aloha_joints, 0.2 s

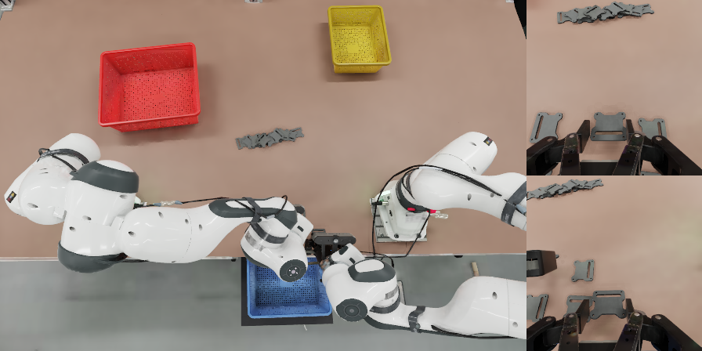R joints 40 -59 104 -148 40 126 105, -143 -220 68, 57 4 -82, -1 -100 -5, 49. L joints -130 44 26 -101 17 127 -123, -57 -87 51, 55 3 -83, 5 -100 0, 49. Camera -249 -21 1128, 30 0 -95, -1 -100 0
[-2.272, 0.760, 0.454, -1.764, 0.301, 2.224, -2.151, 0.57, 0.690, -1.037, 1.822, -2.585, 0.704, 2.197, 1.832, 0.57]

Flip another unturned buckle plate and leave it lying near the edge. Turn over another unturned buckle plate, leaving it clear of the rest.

[-2.137, 0.578, 0.365, -1.937, 0.157, 2.365, -1.960, 0.30, 0.764, -0.817, 1.675, -2.765, 0.852, 2.341, 1.614, 0.30]
